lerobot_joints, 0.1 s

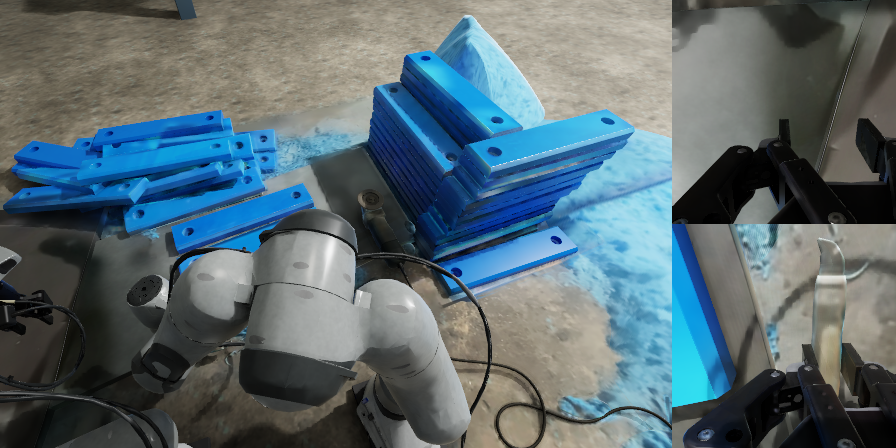R joints 88 20 -27 -134 18 150 -39, 263 179 34, 0 1 -100, -100 6 0, 23. L joints 8 -20 22 -147 9 127 18, 359 483 208, 0 0 -100, -11 99 0, 51. Camera -129 -79 944, 59 -19 -78, -30 -95 0
{"right_j1.pos": 88.3, "right_j2.pos": 19.9, "right_j3.pos": -27.3, "right_j4.pos": -133.5, "right_j5.pos": 18.5, "right_j6.pos": 150.1, "right_j7.pos": -38.9, "right_grip.pos": 27, "left_j1.pos": 7.8, "left_j2.pos": -20.2, "left_j3.pos": 22.4, "left_j4.pos": -146.6, "left_j5.pos": 9.3, "left_j6.pos": 127.1, "left_j7.pos": 18.0, "left_grip.pos": 58}

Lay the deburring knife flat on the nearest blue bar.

{"right_j1.pos": 89.7, "right_j2.pos": 15.0, "right_j3.pos": -30.4, "right_j4.pos": -134.5, "right_j5.pos": 14.0, "right_j6.pos": 146.6, "right_j7.pos": -36.6, "right_grip.pos": 0, "left_j1.pos": 7.8, "left_j2.pos": -20.2, "left_j3.pos": 22.4, "left_j4.pos": -146.6, "left_j5.pos": 9.3, "left_j6.pos": 127.1, "left_j7.pos": 18.0, "left_grip.pos": 59}
